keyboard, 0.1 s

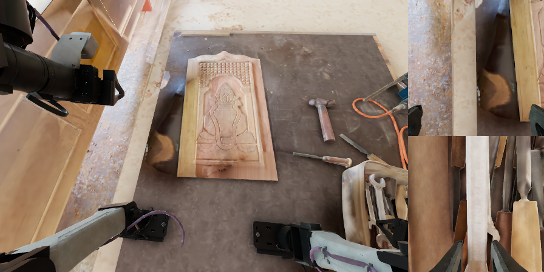R 467 510 -45, 4 95 31, 96 5 -27, 24. L -253 293 246, 4 88 47, 99 1 -10, 90. Camera 601, -4 91 40, 100 4 0

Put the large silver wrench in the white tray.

R> f5 s1 x24
